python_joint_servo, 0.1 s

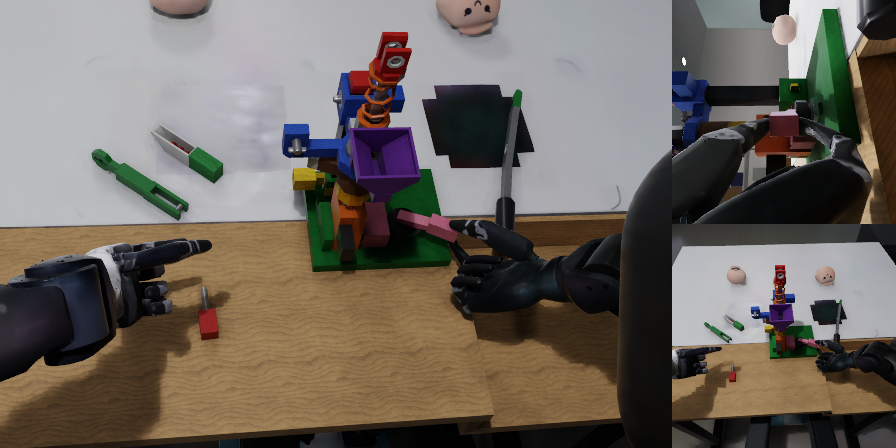R joints -42 -37 53 -1 151 -3 -52, 494 -99 58, 73 68 -3, -1 -3 -100, 21, tips -3 96 168, -4 136 184, -16 93 120, -33 96 122, -55 97 120. L joints -65 74 -81 -31 -129 4 52, 417 216 157, 43 -88 -19, 49 41 -77, 47, tips -1 104 160, -1 174 167, 8 104 106, 27 105 107, 46 109 110. Camera 3 195 849, 53 -16 -83, -9 -99 13
right.servo_j([-0.736, -0.642, 0.925, -0.019, 2.644, -0.057, -0.912])
right.gripper.move(0.021)
right.move_thumb(-0.003, 0.096, 0.168)
right.move_index(-0.004, 0.136, 0.184)
right.move_middle(-0.016, 0.093, 0.120)
right.move_ring(-0.033, 0.096, 0.122)
right.move_little(-0.055, 0.097, 0.120)
left.servo_j([-1.134, 1.292, -1.406, -0.537, -2.252, 0.062, 0.907])
left.gripper.move(0.047)
left.move_thumb(-0.001, 0.104, 0.160)
left.move_index(-0.001, 0.174, 0.167)
left.move_middle(0.008, 0.104, 0.106)
left.move_ring(0.027, 0.105, 0.107)
left.move_little(0.046, 0.109, 0.110)

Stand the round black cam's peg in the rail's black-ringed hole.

right.servo_j([-0.712, -0.620, 0.939, -0.096, 2.627, -0.124, -0.940])
right.gripper.move(0.012)
left.gripper.move(0.051)
left.move_thumb(-0.001, 0.105, 0.160)
left.move_index(-0.001, 0.173, 0.167)
